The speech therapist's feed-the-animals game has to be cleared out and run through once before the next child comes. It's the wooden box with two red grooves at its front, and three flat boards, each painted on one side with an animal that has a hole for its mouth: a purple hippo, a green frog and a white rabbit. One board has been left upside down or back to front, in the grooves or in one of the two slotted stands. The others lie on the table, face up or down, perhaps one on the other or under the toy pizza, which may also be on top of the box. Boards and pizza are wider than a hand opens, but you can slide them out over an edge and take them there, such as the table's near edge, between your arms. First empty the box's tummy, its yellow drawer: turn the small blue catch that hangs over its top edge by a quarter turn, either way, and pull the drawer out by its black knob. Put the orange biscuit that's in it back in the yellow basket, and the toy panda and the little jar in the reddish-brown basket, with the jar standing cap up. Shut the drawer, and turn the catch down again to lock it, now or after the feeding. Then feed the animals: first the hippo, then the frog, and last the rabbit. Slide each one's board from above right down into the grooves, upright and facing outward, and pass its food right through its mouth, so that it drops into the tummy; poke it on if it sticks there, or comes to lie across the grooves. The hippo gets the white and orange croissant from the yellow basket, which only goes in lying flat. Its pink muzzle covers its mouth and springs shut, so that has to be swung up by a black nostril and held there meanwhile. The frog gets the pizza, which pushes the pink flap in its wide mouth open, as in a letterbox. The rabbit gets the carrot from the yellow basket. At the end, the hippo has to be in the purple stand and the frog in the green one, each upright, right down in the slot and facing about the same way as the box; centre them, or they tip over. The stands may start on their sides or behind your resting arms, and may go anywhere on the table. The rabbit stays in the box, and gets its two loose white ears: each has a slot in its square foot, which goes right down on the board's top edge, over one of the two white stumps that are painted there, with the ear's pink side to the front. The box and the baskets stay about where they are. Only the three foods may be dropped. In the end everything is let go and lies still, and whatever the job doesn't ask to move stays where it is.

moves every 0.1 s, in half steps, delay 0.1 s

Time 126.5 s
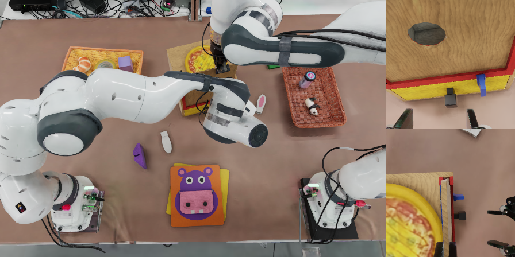C569 R522680374500600499528499404006e619592306 L519718352472577558596518521056e429615305

L430464489482502502500
L424468485482502502500
L414468481478500504500
L434472487484500502500
L430472489484500500500
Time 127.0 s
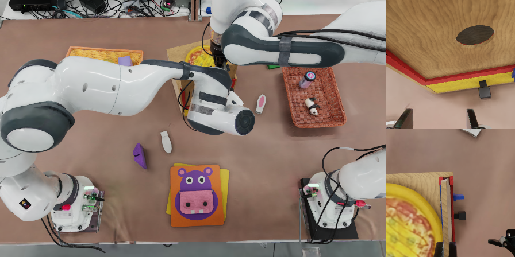C569 R522680374500600499528499404006e619592306 L504713349469582547595526518056e417604304

L426474485480500498500
L416476479478498496500
L434476487484498496500
L430476487484498494500
L428478479482498492500
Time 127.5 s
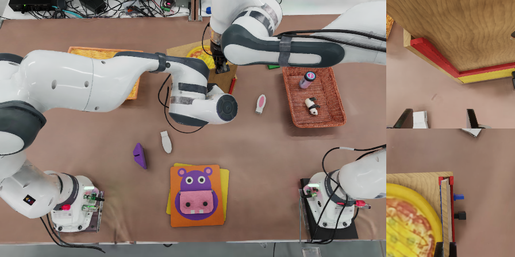C569 R522680374500600499528499404006e619592306 L490710347467587536594529516056e407596300

L418478475478496490500
L438478485486496492500
L434478483486496490500
L434482475484494488500
L426486467480494484500
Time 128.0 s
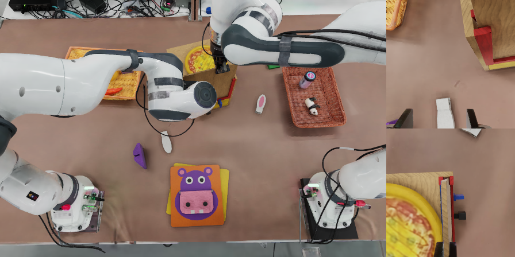C569 R522680374500600499528499404006e619592306 L478710342468592525595529515056e399590293

L442484481486494486500
L440486481488494484500
L438488475486492482500
L432494467482492478500
L450490483490494482500
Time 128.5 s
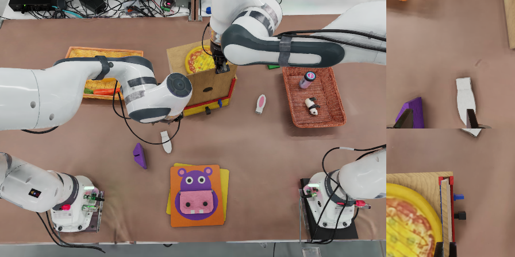C569 R522680374500600499528499404006e619592306 L465712335473596509595526516056e391586281

R500490498 L450494483492492480500
R500480498 L452500473490490476500
R502472498 L446508463484490474500
R504472500 L460502478492492478500
R504458500 L462504476492492478500
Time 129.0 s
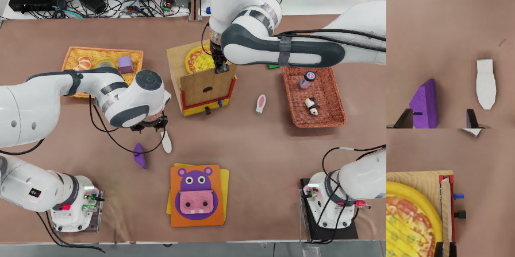C569 R521679374500600500528500404006e619592306 L450717327482598495596519520056e384584270

R506442500 L468510466490492474500
R506428500 L465518456488492472500
R506438500 L474508472492494476500
R508434500 L474512470494492476500
R508430498 L478516466492490474500
